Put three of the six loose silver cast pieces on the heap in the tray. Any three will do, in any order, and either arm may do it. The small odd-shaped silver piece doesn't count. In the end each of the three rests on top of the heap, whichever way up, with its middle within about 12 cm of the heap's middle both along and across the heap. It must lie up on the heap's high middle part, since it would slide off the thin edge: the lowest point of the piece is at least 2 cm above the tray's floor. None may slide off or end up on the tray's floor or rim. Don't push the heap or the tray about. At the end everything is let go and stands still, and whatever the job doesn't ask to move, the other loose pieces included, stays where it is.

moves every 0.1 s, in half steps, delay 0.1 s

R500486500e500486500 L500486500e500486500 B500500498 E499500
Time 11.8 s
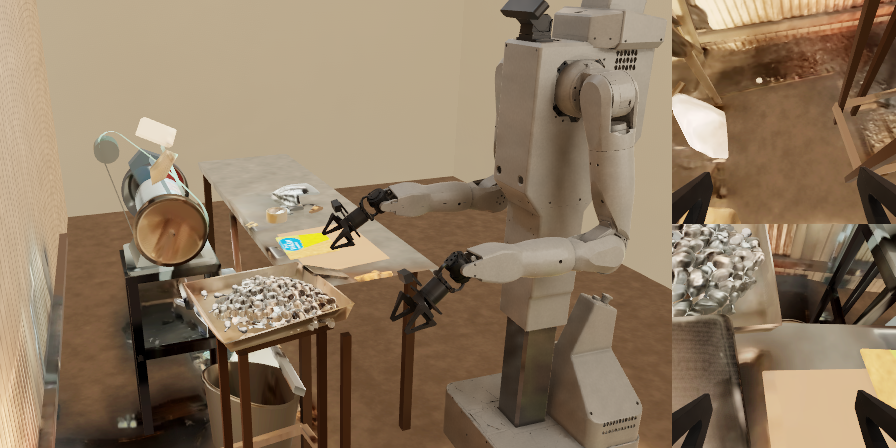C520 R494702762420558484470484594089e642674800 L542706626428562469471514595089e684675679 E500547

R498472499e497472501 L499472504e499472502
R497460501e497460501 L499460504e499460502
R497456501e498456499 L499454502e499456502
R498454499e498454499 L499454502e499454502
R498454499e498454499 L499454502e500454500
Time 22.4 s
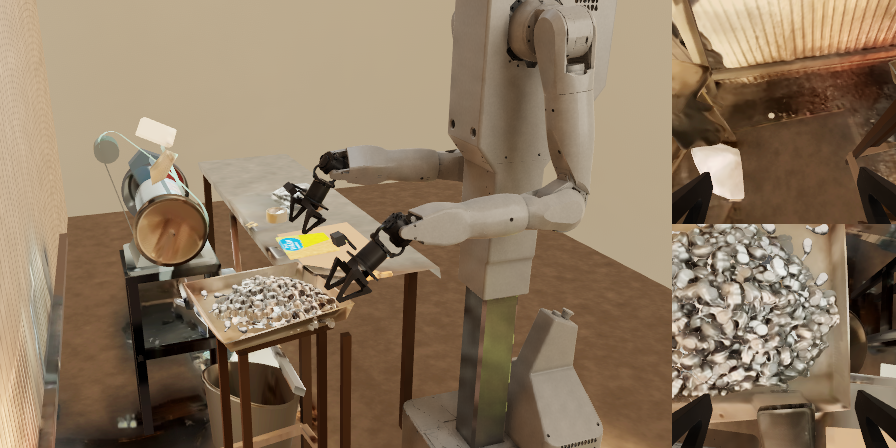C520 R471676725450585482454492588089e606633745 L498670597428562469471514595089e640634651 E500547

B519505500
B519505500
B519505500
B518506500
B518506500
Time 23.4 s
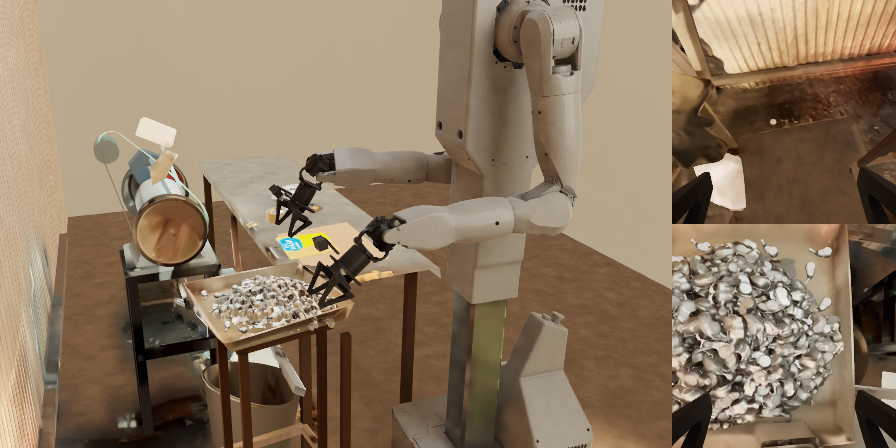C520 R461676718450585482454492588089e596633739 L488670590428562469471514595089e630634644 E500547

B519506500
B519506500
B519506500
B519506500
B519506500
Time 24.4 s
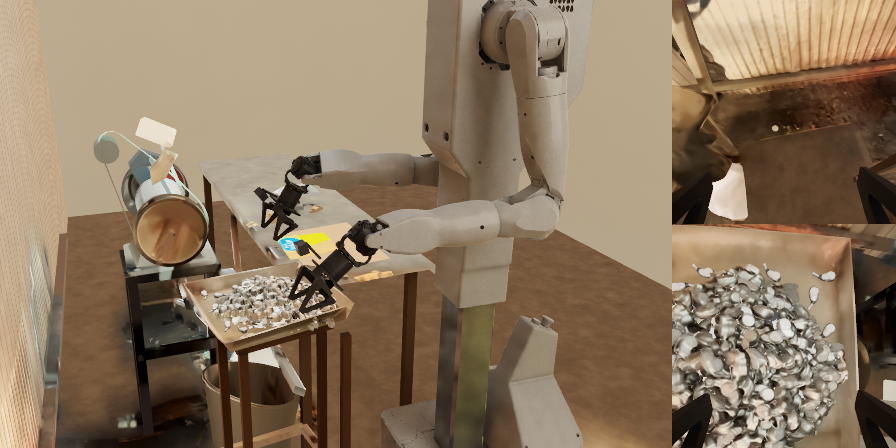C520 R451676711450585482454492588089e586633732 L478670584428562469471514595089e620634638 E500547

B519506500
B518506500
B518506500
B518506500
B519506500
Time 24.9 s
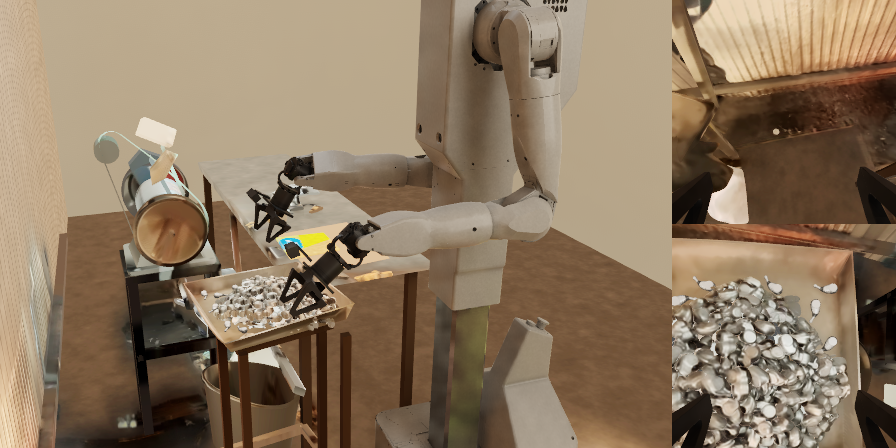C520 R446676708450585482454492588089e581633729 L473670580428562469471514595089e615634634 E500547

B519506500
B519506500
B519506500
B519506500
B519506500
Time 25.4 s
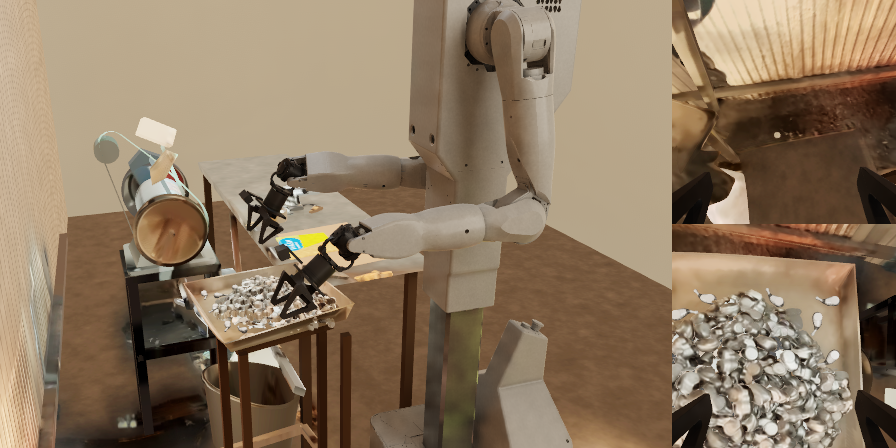C520 R441676705450585482454492588089e576633726 L469670577428562469471514595089e610634631 E500547

B519506500
B519506500
B519505500
B519505500
B519505500
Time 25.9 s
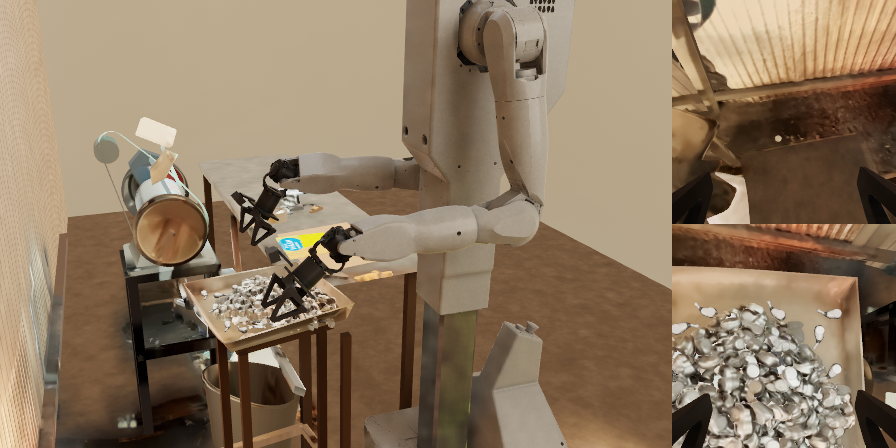C520 R436676702450585482454492588089e571633722 L463670574428562469471514595089e605634628 E500547

B519506500
B519506500
B519506500
B518506500
B518506500
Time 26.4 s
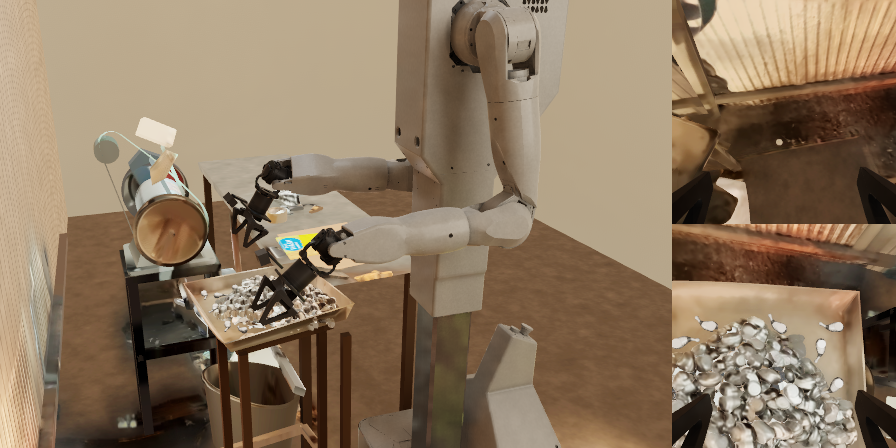C520 R431676698450585482454492588089e566633719 L458670570428562469471514595089e599634624 E500547

B518506500
B519506500
B519506500
B519506500
B519506500
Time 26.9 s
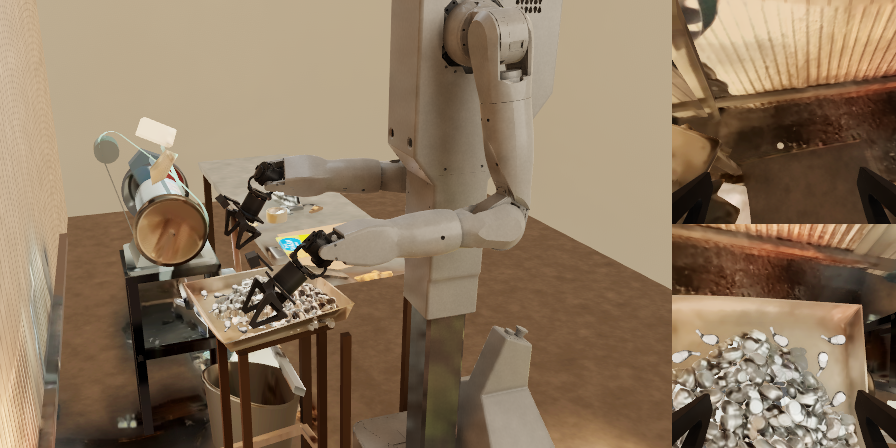C520 R426676695450585482454492588089e561633715 L453670567428562469471514595089e595634621 E500547

B514504500
B509503500
B505502500
hold
hold
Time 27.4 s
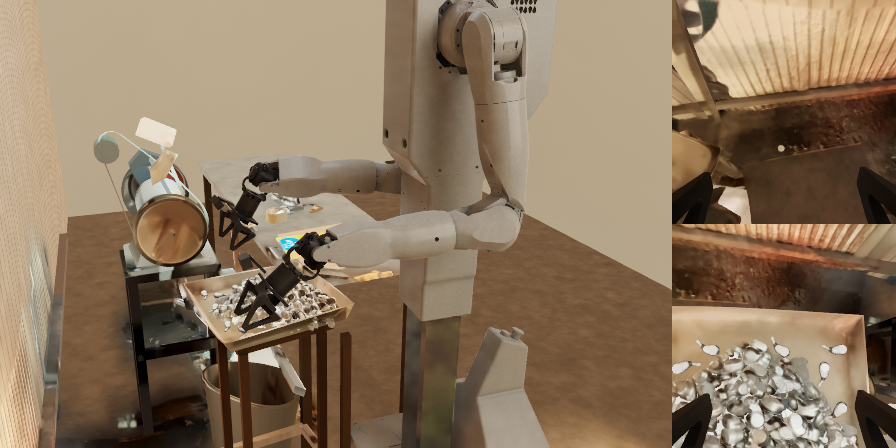C520 R423676693450585482454492588089e558633714 L450670565428562469471514595089e592634619 E500547

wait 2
R504504495503496499500
R507506492503490497500
R511512485506480494500
R514516483509472490500
R516520482515458486500
R514518483518448485500
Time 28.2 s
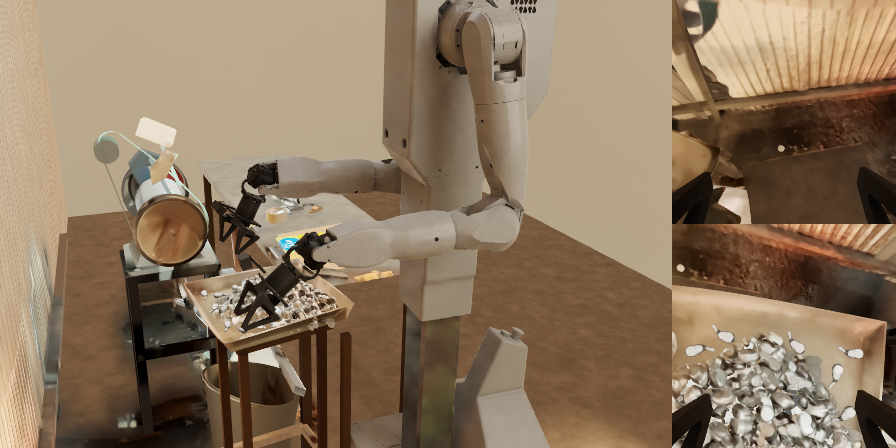C520 R426678688458588477440492579089e555634720 L450670565428562469471514595089e592634619 E500547

R513518485521440481500
R513522487523434480500e412490585
R515524486524432478500e413488560
R509518486521440481500e419486537
R501510485514460490500
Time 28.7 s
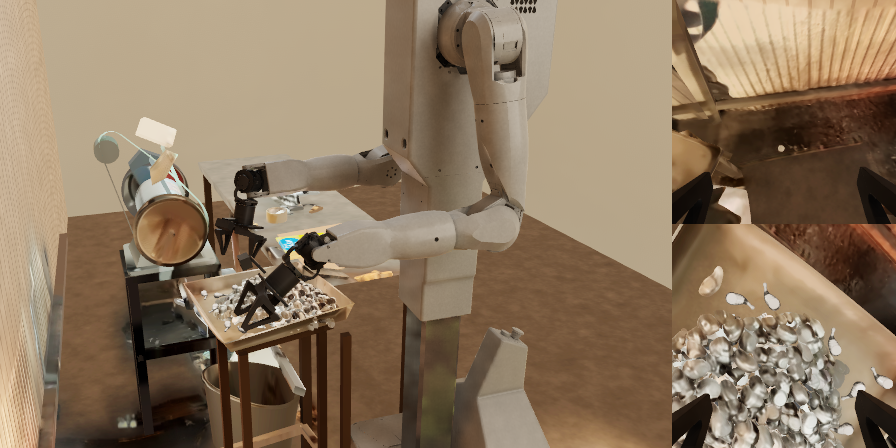C520 R433684680489596476407498536089e539633737 L450670565428562469471514595089e592634619 E500547

R499508489511472493500
R505510491506480494500
R504508495503488497500e495500482
R499504502e505502478
R504504495
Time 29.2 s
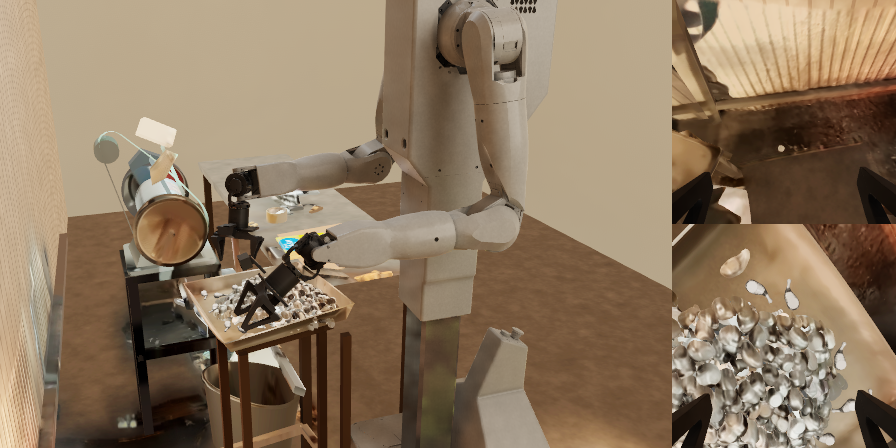C520 R432684678494598479402498521089e532631739 L450670565428562469471514595089e592634619 E500547

R509506492
R507506498
R506506502
R506504502
R504504501
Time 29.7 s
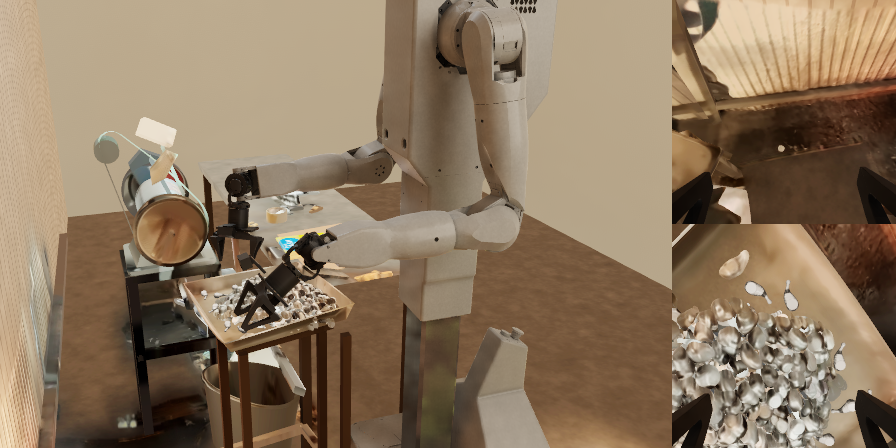C520 R432685678494598479402499521089e532631737 L450670565428562469471514595089e592634619 E500547

hold
hold
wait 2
R501506492502492501494
R503512484502486501494
R507524471503468499484
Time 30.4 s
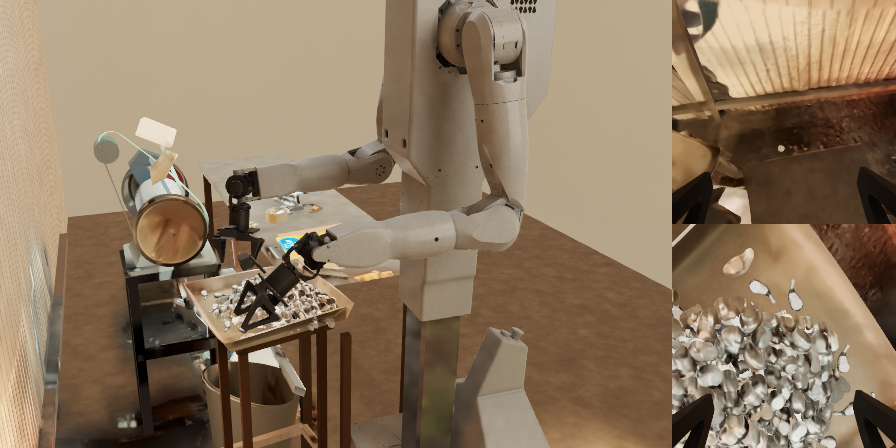C520 R434687676497598480401500516083e531631737 L450670565428562469471514595089e592634619 E500547

R503528463504454501487
R500528460503444503481
R499528464503438503488
R498528466506436502481
R496528467506436502488
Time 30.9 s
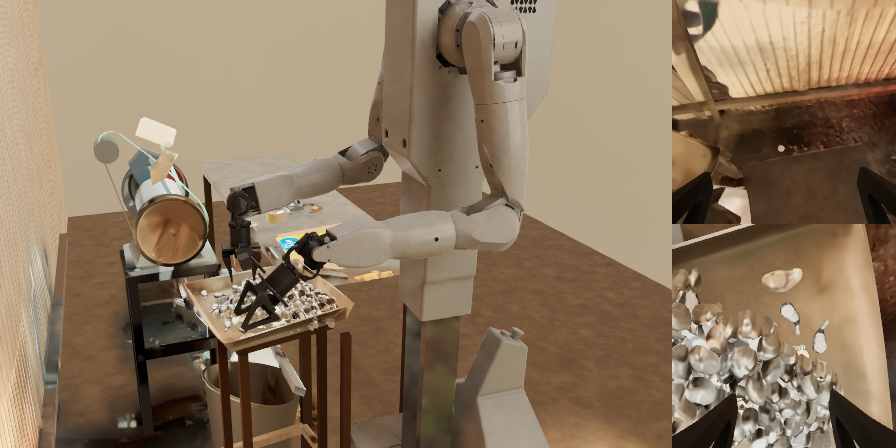C520 R438695667505598482404499471054e525629736 L450670565428562469471514595089e592634619 E500547

R495526465503438503485
R495528465503440503492
R497538472503452503495
R495544477503462503500
R494548487502480501500
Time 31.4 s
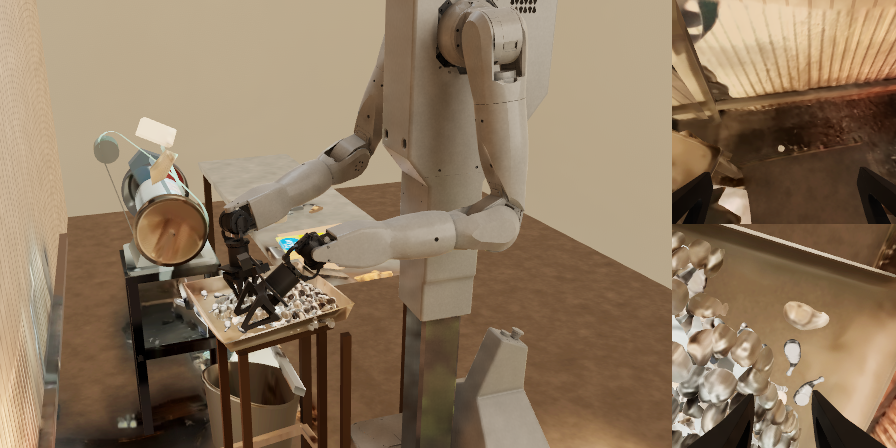C520 R439706658511599490433500425036e515626732 L450670565428562469471514595089e592634619 E500547

R494550494
R495548496
R494542498
R497536497
R496530494
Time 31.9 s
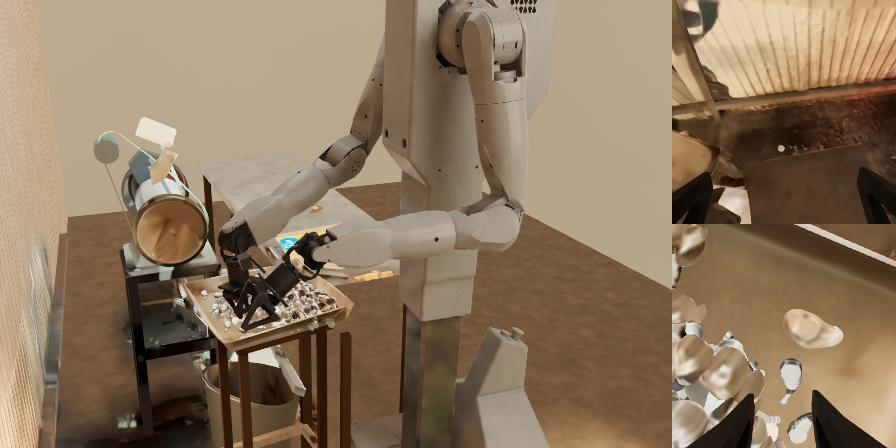C520 R439717657512599491435500424036e512625726 L450670565428562469471514595089e592634619 E500547

R497528497
R500522500
R500514500
R499510502
R499504502
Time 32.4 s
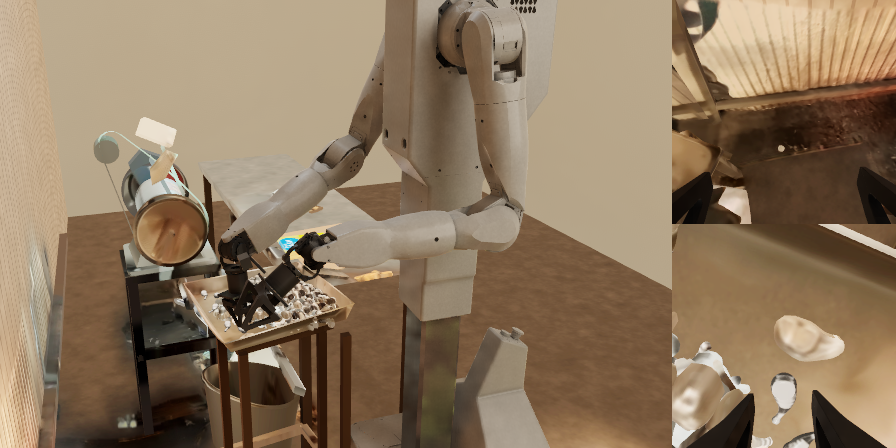C520 R439722657511599490435499424035e511624723 L450670565428562469471514595089e592634619 E500547

hold
hold
hold
R497508501
R495516503
R496522501
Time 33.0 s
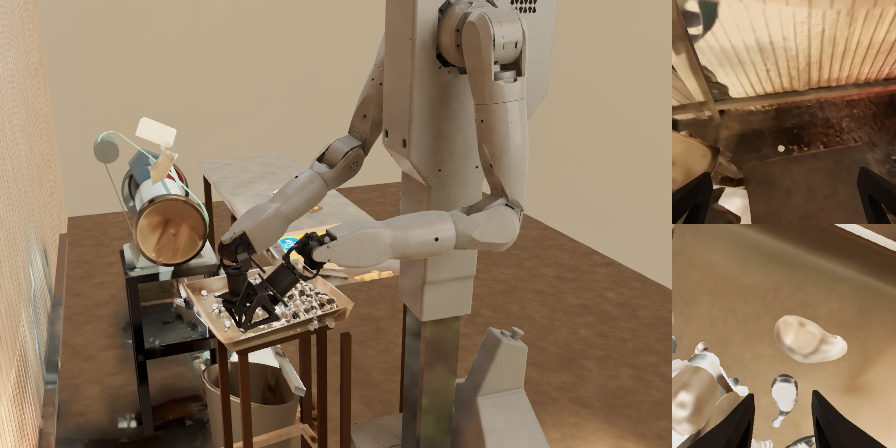C520 R438723657511599490435499424035e511624723 L450670565428562469471514595089e592634619 E500547

R496520501
R496514499
R496510499
R498504499
hold
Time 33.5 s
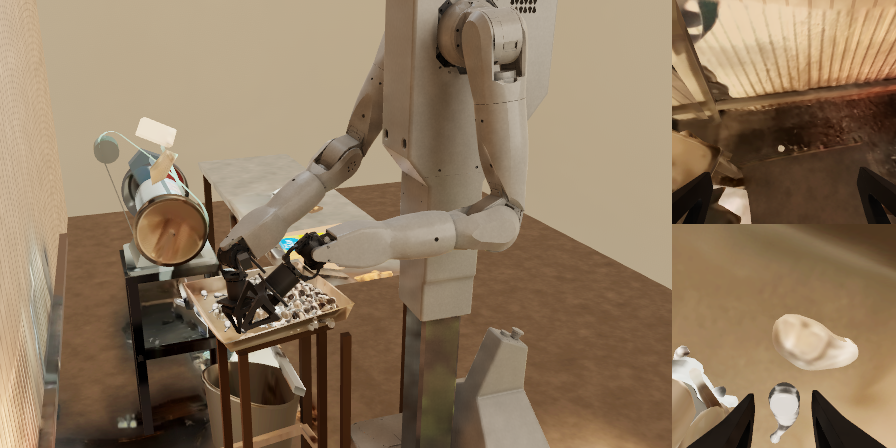C520 R438727657511599491435500424035e509623720 L450670565428562469471514595089e592634619 E500547

hold
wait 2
R499500497499500502494
R499500497499500502494
R499498497500500500488
R498498499500500500488
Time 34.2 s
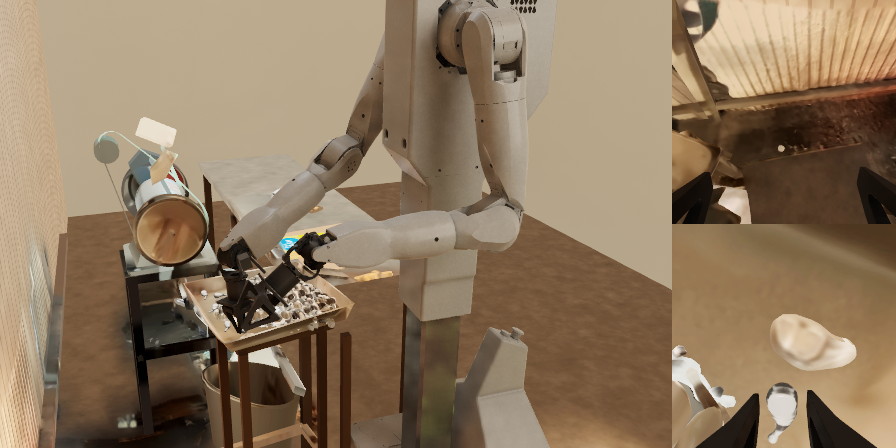C520 R438727657511599491436500423025e509623720 L450670565428562469471514595089e592634619 E500547

R500500500500500500488
R500502500500500500489
R500500500500500500494
R500500500500500500494
R502490501500500500494
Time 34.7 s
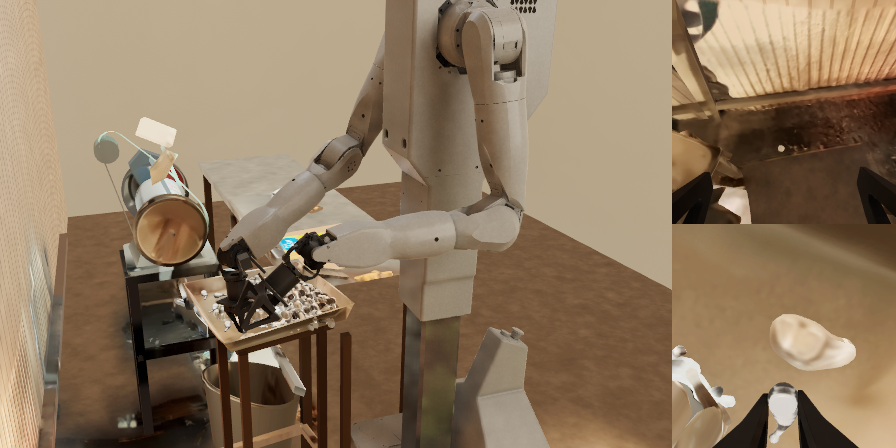C520 R438727657511599491436500423018e509623720 L450670565428562469471514595089e592634619 E500547

R500480500500500500504
R499458497498504499500
R499446504500510500500
R500426506498522499500
R502414507496530499500
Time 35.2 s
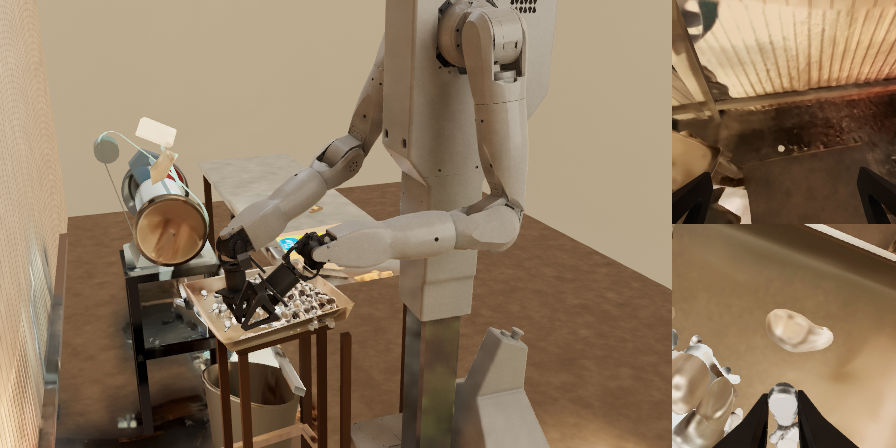C520 R437718656510599490432500426018e512624724 L450670565428562469471514595089e592634619 E500547

R516416522496534499500
R528424538496536499500
R539456555497530497500
R545482563499522497500
R536498550501514496500
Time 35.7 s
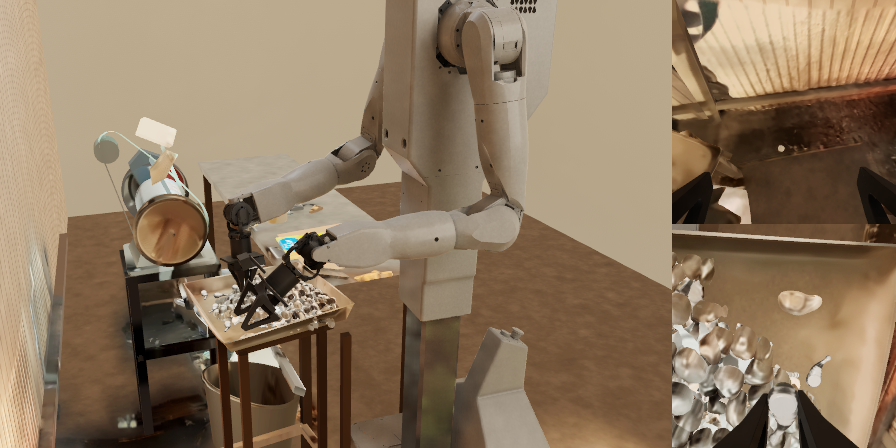C520 R442699665507599485414498450018e521628737 L450670565428562469471514595089e592634619 E500547

R527498534499508497500e520502542
R513498513e505498525
R497492503
R495498503
hold
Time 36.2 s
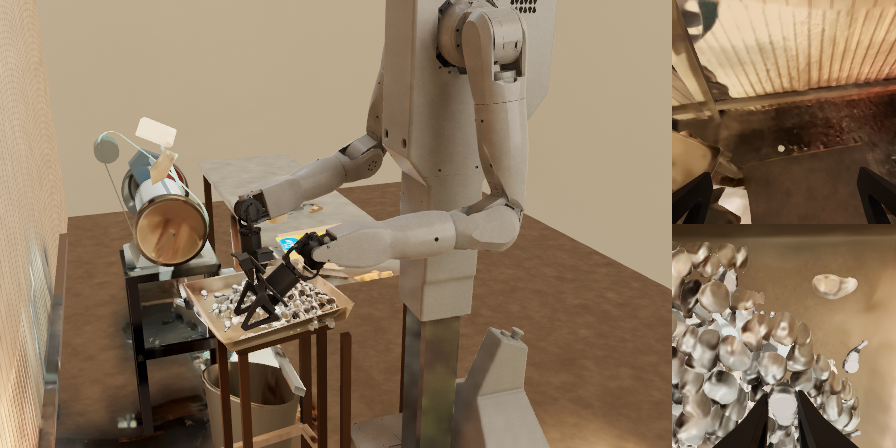C520 R446700670509598485412500452018e526629744 L450670565428562469471514595089e592634619 E500547

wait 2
R505500504
R514502509
R529504516500510500500
R542512526501522498500
R551520529501530498500
R552522527501534498500
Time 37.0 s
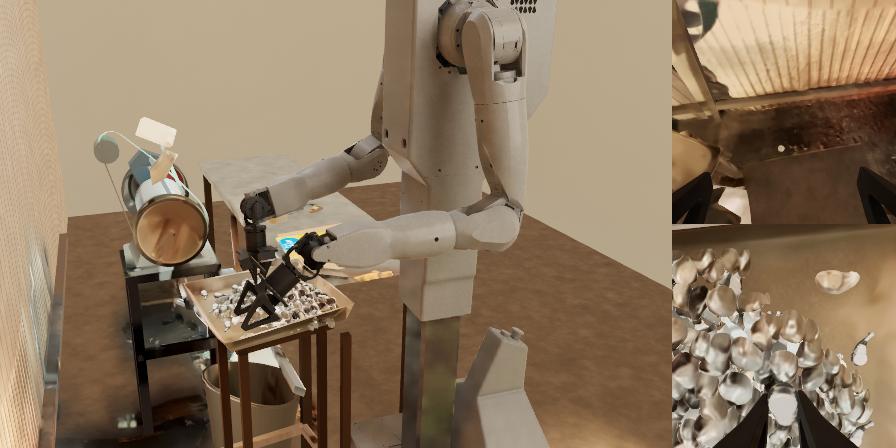C520 R449699672506598483407499462018e531630747 L450670565428562469471514595089e592634619 E500547

R546524521501530498500
R537526514501526498500
R527530507501518498500
R518530504500512500500
R510524503
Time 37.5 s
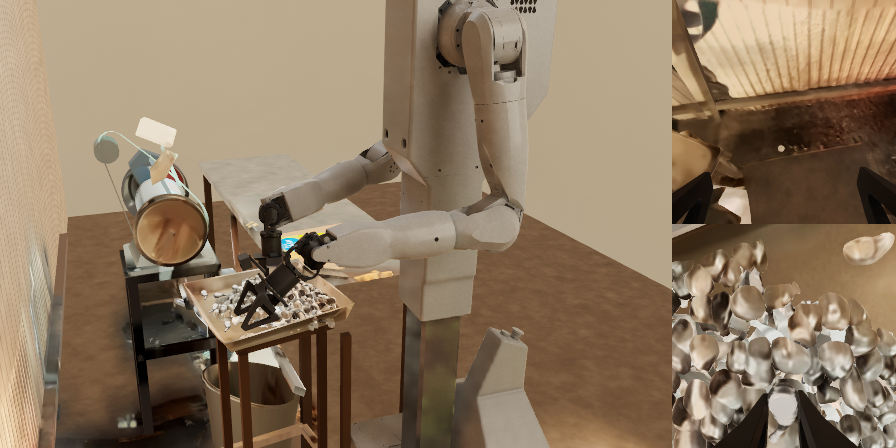C520 R458705677503598482401500484018e543632748 L450670565428562469471514595089e592634619 E500547

R507518504
R503510503500500500523
R504506501500500500523
R504504501501500498516
R504504501
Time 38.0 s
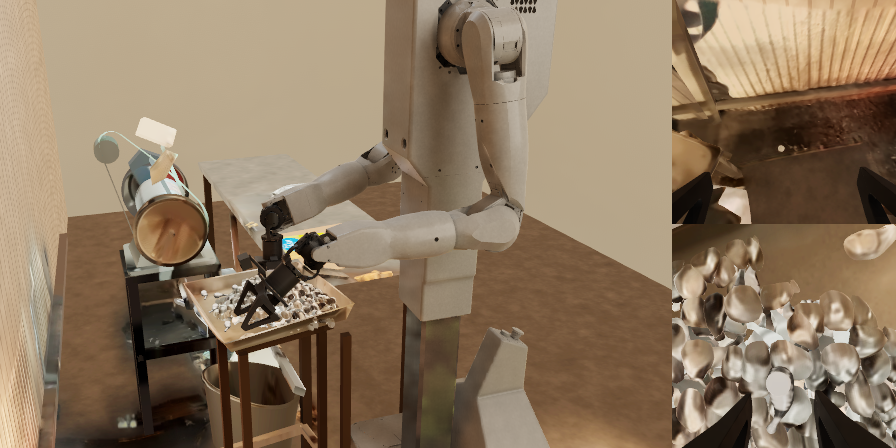C520 R458708677502598482401499486039e544632747 L450670565428562469471514595089e592634619 E500547

R504504501
hold
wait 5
R499482502
R497466503
R475452517499518504500
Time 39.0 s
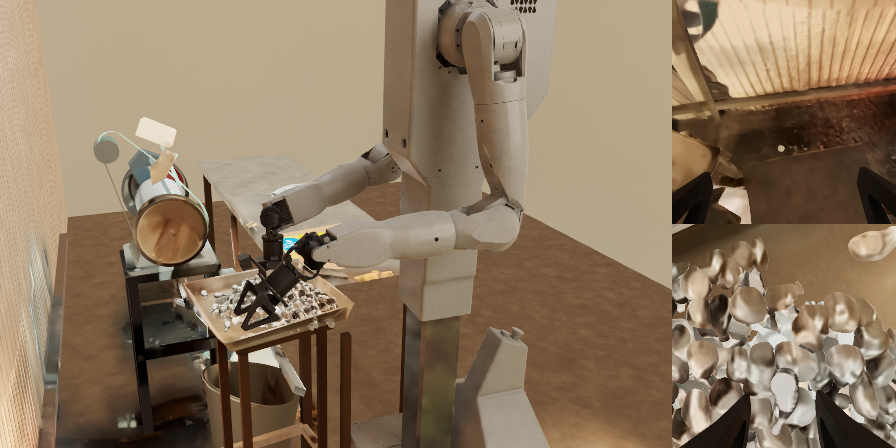C520 R459706677503598482401501486040e544632747 L450670565428562469471514595089e592634619 E500547

R451450535499536504500
R438472549497548503500
R432494547495552503500
R438506543493558502500
R443510538493560502500
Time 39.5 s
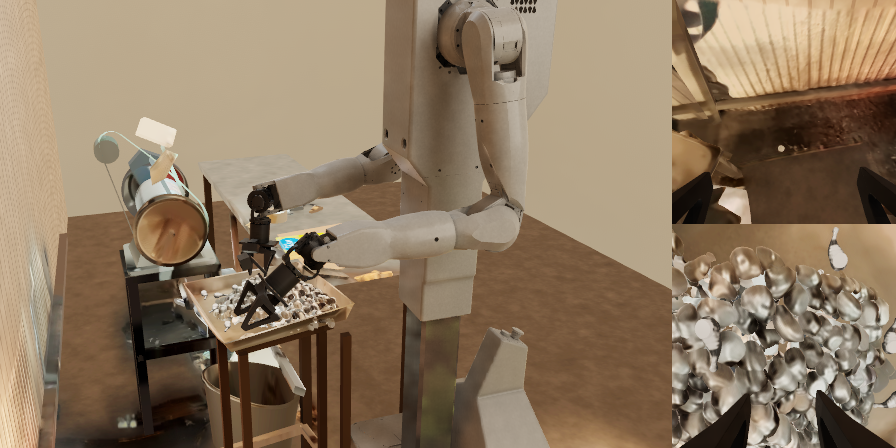C520 R444699688493598481402497522040e545633745 L450670565428562469471514595089e592634619 E500547

R442506536493560502500
R445508533494560500500e505506401
R441506533493560502496e497500387
R429502532492564504500e482494381
R424502532491566503500e463488387
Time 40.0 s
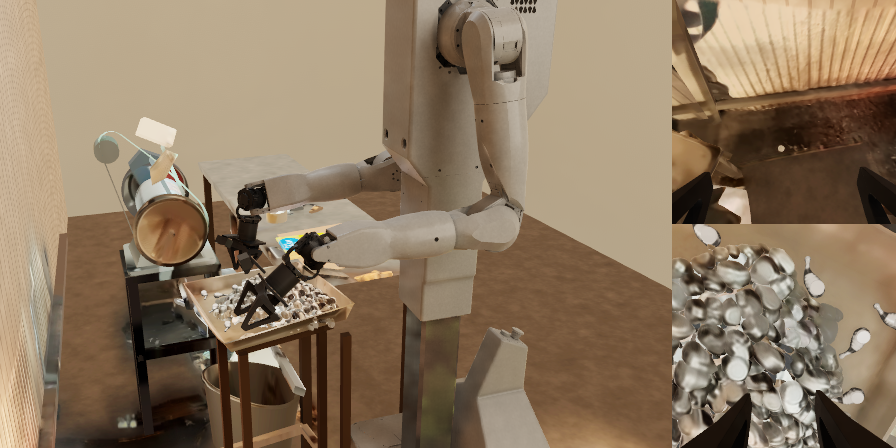C520 R428702703480597484430497571037e544633726 L450670565428562469471514595089e592634619 E500547

R422500534491562503500
R430506521491548503500
R436514517493536502500
R458534505496520501500
R477548499497508501500
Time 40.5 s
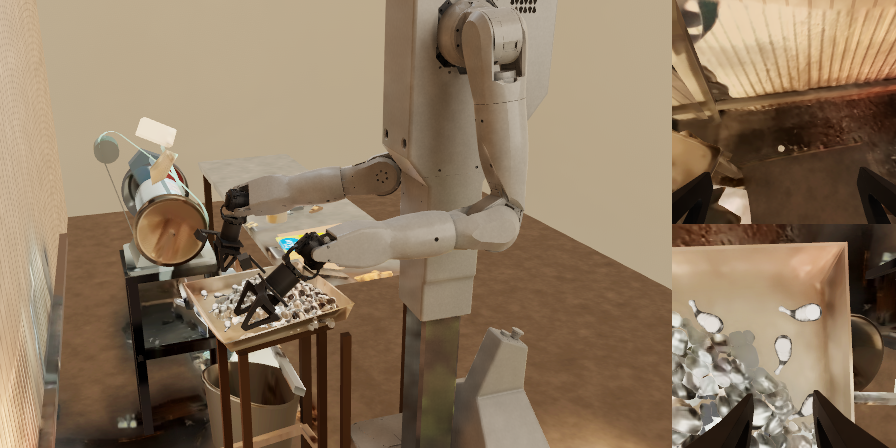C520 R414706713473596490462499593037e534630709 L450670565428562469471514595089e592634619 E500547

R490550491
R502552492
R497540495
R495532496
R489518496
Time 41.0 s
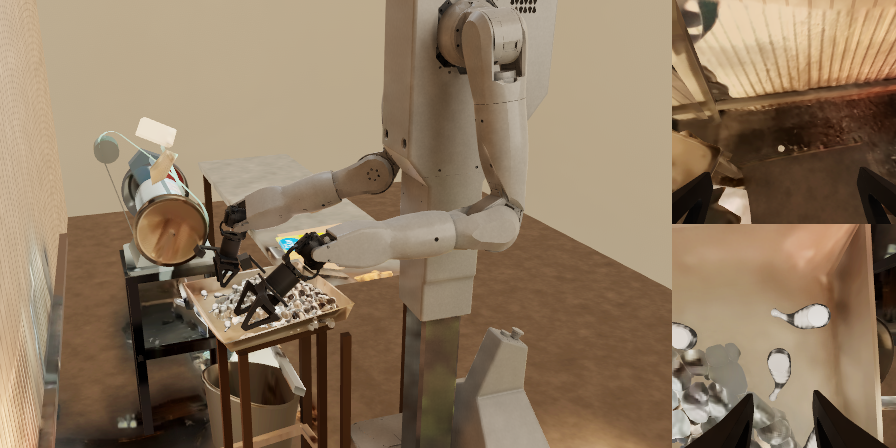C520 R413719713473596490464499593037e528628706 L450670565428562469471514595089e592634619 E500547

R490516497
R494512500
R494506500
R493500502
R492496504e496502513
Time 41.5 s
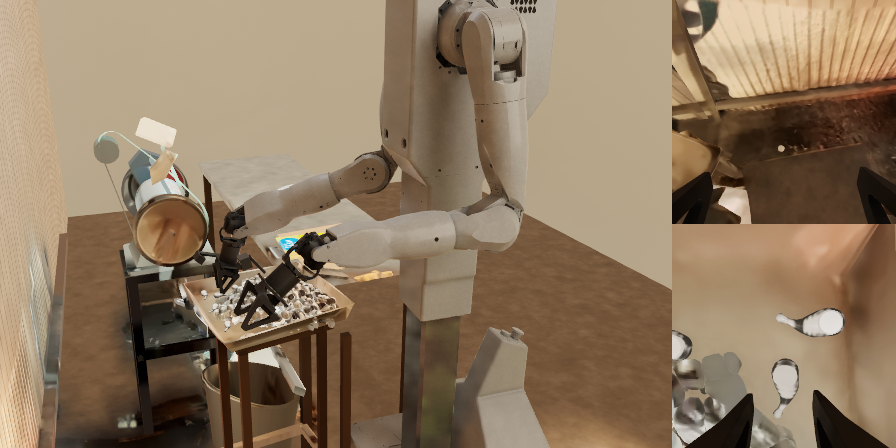C520 R413723712473596490464500593037e526627706 L450670565428562469471514595089e592634619 E500547

R492494504e498502512
R496496507
R496498505
hold
hold
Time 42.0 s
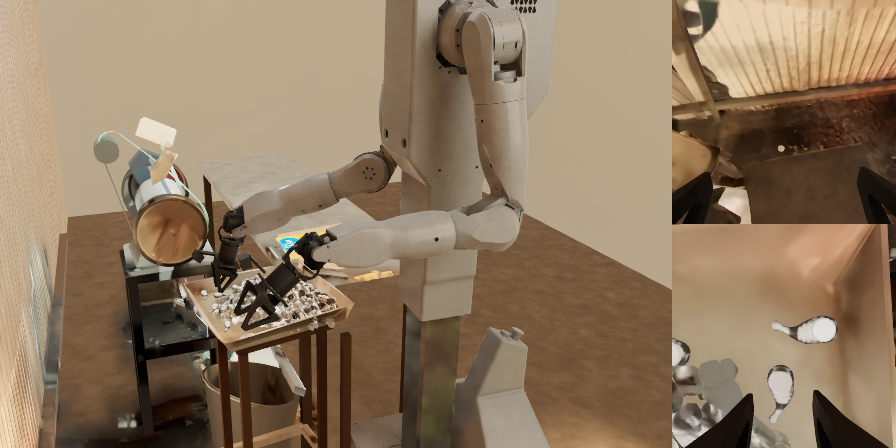C520 R412722712472595490464500593037e526627707 L450670565428562469471514595089e592634619 E500547

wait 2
R499508497
R498514493500498500500
R501520492498496499500
R496520494
R494514500
R494508498
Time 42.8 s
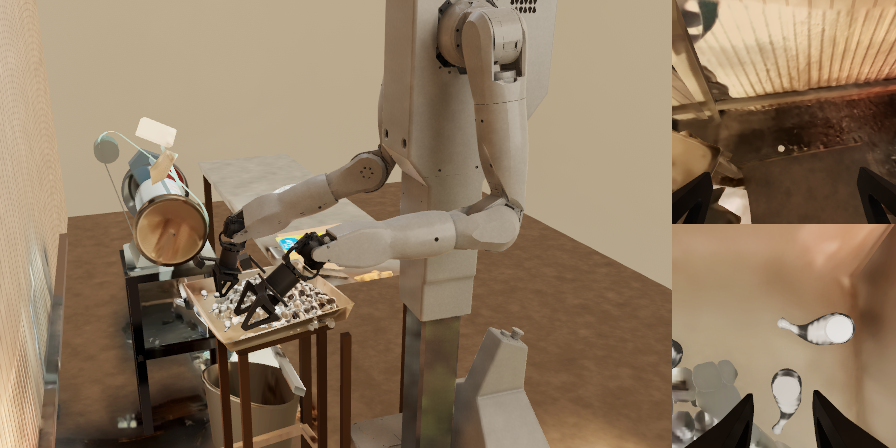C520 R413727711473596490462500593037e524627708 L450670565428562469471514595089e592634619 E500547

R496502499e498502512
Re500502513
hold
hold
hold
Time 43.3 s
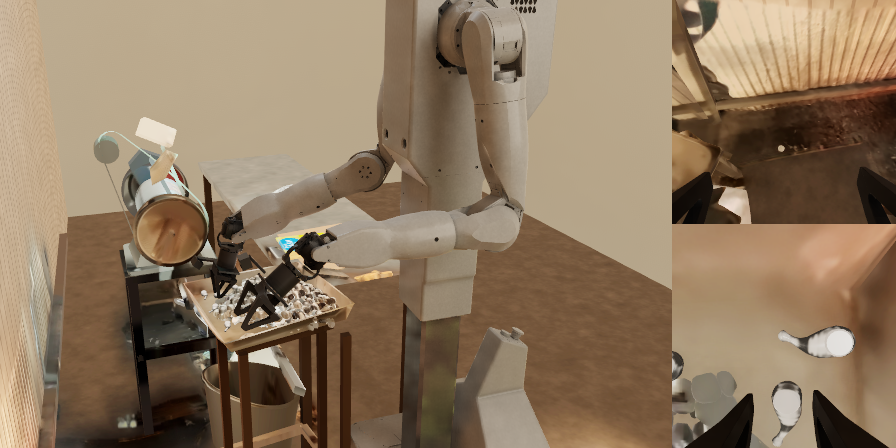C520 R411726711472595489462500593037e523627709 L450670565428562469471514595089e592634619 E500547

hold
hold
R501500498500498500494
R501500498500500500494
R500500500500500500488
R500500500500500500488
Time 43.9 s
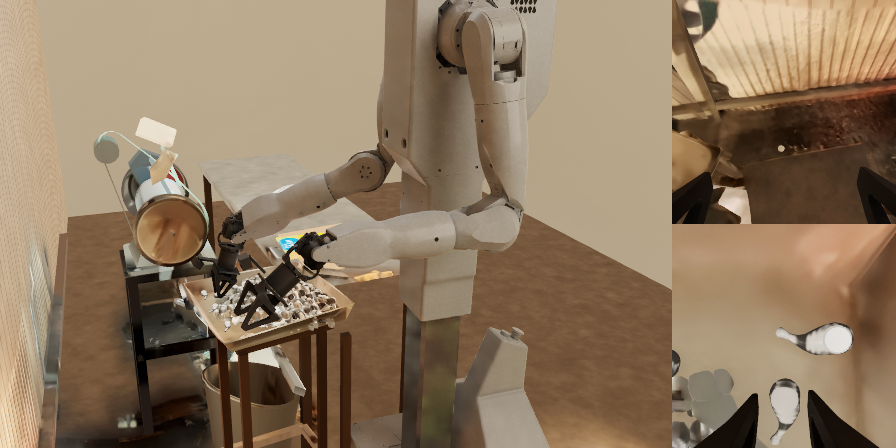C520 R411727711472595489462500593028e523627709 L450670565428562469471514595089e592634619 E500547

R500500500500500500488
R500500500500500500489
R500500500500500500489
R500500500500500500490
R500500500500500500494
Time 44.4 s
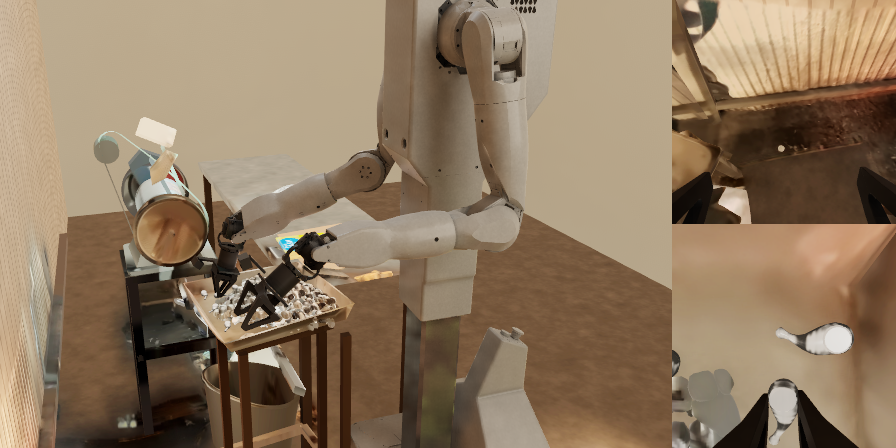C520 R411727711472595489462500593018e523627709 L450670565428562469471514595089e592634619 E500547

R500500500500500500494
R500488500500500500494
R500476500500500500504
R498450499500494500500
R498432499500486500500
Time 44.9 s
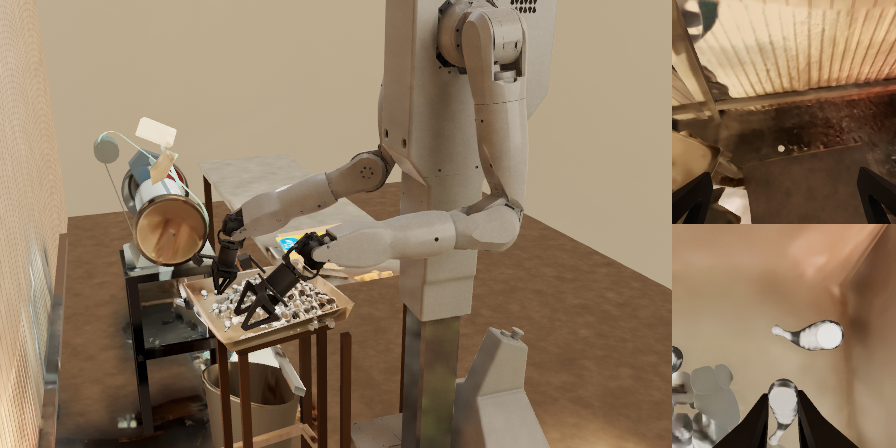C520 R411722711473596488461500592018e526628712 L450670565428562469471514595089e592634619 E500547

R505418497499470502500
R510414508501458503500
R534432505503450503500
R549452499504448506500
R564476483503444503500
